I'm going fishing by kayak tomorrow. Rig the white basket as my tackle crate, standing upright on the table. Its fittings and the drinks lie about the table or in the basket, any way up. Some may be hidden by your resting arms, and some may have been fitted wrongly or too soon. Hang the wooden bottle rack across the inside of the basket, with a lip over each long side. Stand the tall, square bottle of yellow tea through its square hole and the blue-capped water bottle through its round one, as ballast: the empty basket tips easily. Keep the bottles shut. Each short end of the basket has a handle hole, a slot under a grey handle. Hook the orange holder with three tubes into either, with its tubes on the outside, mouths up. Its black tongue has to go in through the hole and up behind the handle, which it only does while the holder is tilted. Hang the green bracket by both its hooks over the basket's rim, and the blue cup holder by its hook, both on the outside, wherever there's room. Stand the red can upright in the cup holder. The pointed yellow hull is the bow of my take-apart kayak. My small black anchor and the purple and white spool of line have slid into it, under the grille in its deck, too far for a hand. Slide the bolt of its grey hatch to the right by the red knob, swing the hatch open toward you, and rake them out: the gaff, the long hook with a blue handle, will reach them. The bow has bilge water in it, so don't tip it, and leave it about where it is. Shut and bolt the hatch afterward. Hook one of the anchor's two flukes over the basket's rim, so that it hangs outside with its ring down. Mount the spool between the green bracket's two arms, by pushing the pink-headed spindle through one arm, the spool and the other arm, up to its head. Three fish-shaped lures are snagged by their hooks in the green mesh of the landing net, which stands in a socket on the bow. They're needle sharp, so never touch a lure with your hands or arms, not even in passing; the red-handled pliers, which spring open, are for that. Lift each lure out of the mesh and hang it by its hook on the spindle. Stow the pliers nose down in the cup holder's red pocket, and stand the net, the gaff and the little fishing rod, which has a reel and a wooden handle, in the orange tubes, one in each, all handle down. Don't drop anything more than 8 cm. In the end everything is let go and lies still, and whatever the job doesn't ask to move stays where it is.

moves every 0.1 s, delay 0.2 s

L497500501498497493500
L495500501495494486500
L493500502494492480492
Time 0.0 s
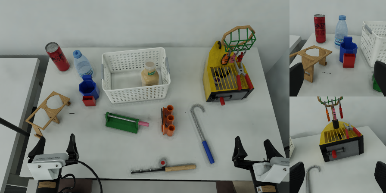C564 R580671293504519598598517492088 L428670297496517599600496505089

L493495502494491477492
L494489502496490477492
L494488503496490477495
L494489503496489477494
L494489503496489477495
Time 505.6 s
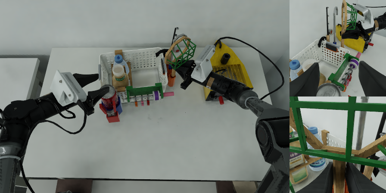C564 R523669364420514558559501581014 L467639328577529557560499420049

R498502498
R498502498
R499502498
R499500498
R499498497
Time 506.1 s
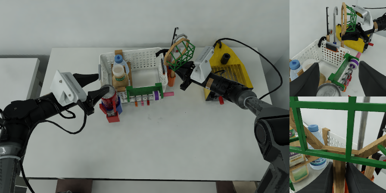C564 R523671364420515558558501581014 L467639328577529557560499420049

R499497497
R499497497
R499497497
R499497498
R500498499
R500499499
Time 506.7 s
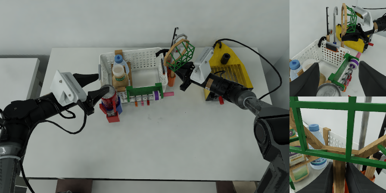C564 R523671363419514557558501582014 L467639328577529557560499420049

hold
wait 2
R501503500
R501506500
R501508499
R500509499
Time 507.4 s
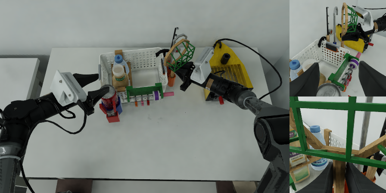C564 R523671363419513557557500582014 L467639328577529557560499420049

R500509500
R500509500
R500510500
R500510500
R500510500
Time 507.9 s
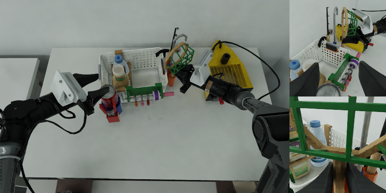C564 R523675363418514556557500582014 L467639328577529557560499420049

R500511500
R500510500
R500509500
R499506500
R499505500
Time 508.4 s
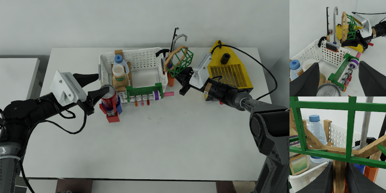C564 R523680363419514556557500582014 L467639328577529557560499420049

R499505500
R498505500
R498505500
R498502500
hold
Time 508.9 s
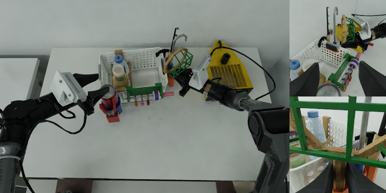C564 R523682363419514557557500582014 L467639328577529557560499420049

R498498500
R498498500
R498498500
R498498500
R498498500
R498499500
R498499499
R499499499
R499499500501500500515
R499499500500500500515
R500499500500500500511
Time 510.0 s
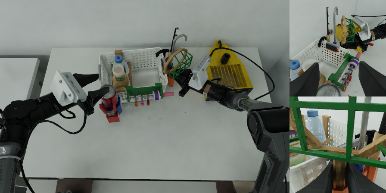C564 R523683363419513557557501582017 L467639328577529557560499420049

hold
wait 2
R504501498
R507502497500501499500
R510503495
R513504494500502499500
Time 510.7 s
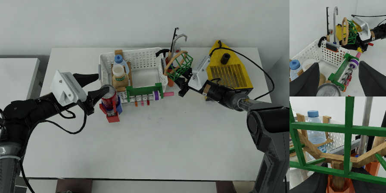C564 R523683363419513557557501582028 L467639328577529557560499420049

R515504493500504500500
R516505492500505500500
R516505492500506500500
R517505492501506500500
R518504490501508500500
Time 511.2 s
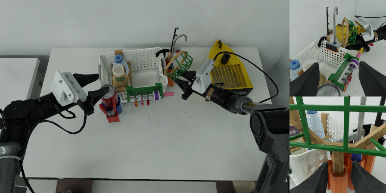C564 R527684361421514560560501580028 L467639328577529557560499420049

R518502488501509501500
R518499487502509501500
R517496487502508502500
R515492487502507501500
R512487487501505501500
